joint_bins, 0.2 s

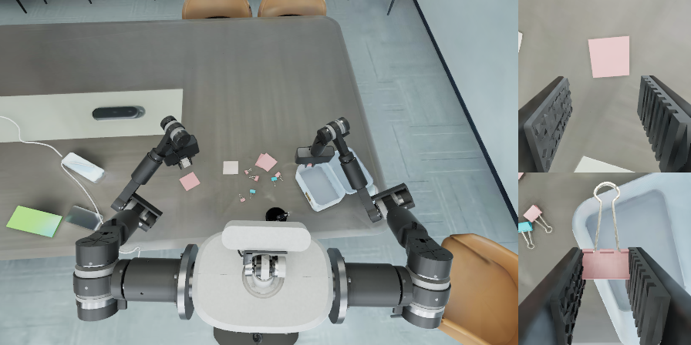R joints -49 81 61 -92 26 116 28, 540 -206 175, 14 1 -99, 8 -100 0, 24. L joints -123 -81 128 -105 -32 124 100, 518 324 192, 0 0 -100, -52 86 0, 40. Camera -109 20 1345, 46 -1 -89, 2 -100 2

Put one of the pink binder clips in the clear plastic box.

128 128 128 129 128 128 127 0 128 128 128 128 128 128 128 126
